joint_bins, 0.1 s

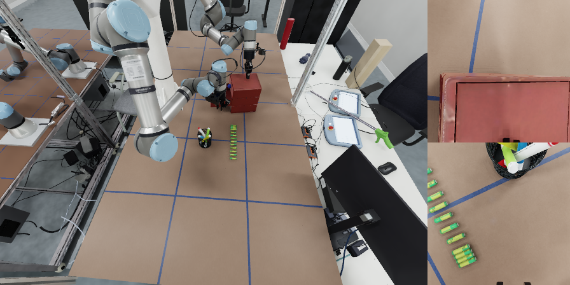R joints 41 -74 118 -92 117 -184, 414 -272 178, 3 8 -100, -90 43 1, 26. L joints -46 -145 -75 -115 -128 -81, 596 -12 232, 6 -42 -90, 14 -89 43, 8. Camera 431 -1133 1009, -4 58 -82, 100 6 0

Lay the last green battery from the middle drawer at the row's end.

127 131 127 126 128 122 76 128 128 128 128 128 128 22
